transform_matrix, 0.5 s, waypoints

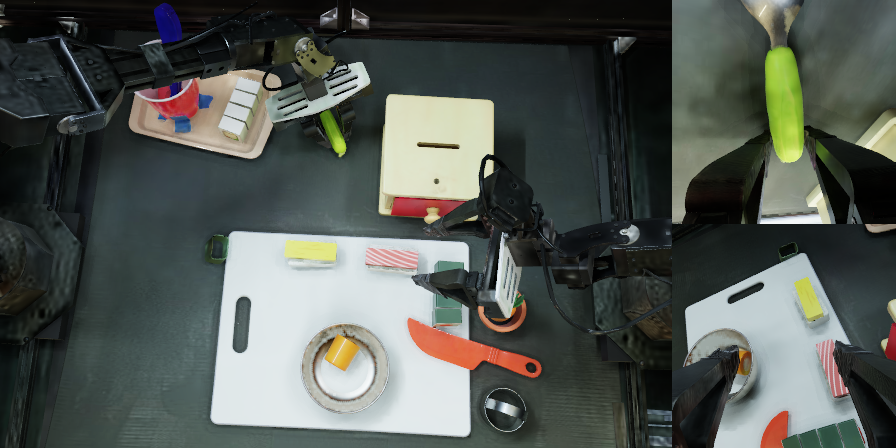R 14 -113 192, 6 85 -52, 91 -26 -32, 62. L 232 6 16, -18 -25 -95, 38 -91 17, 21. Camera -143 -11 924, 25 1 -97, 4 -100 0
right matrix: 0.408 0.911 0.059 0.014 0.451 -0.257 0.855 -0.113 0.794 -0.322 -0.516 0.192; gripper: 0.062
left matrix: 0.909 0.377 -0.176 0.232 0.330 -0.911 -0.249 0.006 -0.254 0.168 -0.953 0.016; gripper: 0.021

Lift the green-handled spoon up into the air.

right matrix: 0.437 0.898 0.051 0.018 0.431 -0.259 0.864 -0.107 0.789 -0.356 -0.501 0.197
left matrix: 0.994 0.100 0.043 0.204 0.109 -0.888 -0.447 0.010 -0.007 0.449 -0.893 0.111; gripper: 0.000
